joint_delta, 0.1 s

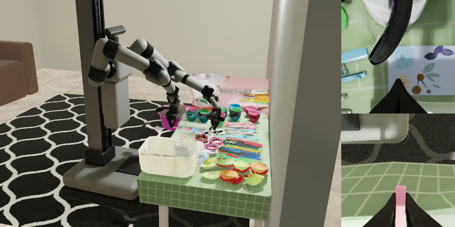R joints -69 -23 -108 -67 -6 -3 -54, 242 212 16, -11 -1 -99, 2 100 -1, 11. L joints -36 40 -41 -72 -11 4 -68, 507 222 15, -1 -34 -94, -100 4 0, 0. Camera 910 -1657 821, -32 88 -34, 94 34 0

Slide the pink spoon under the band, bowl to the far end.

R512498514553488455492498 L506501497500497502509500
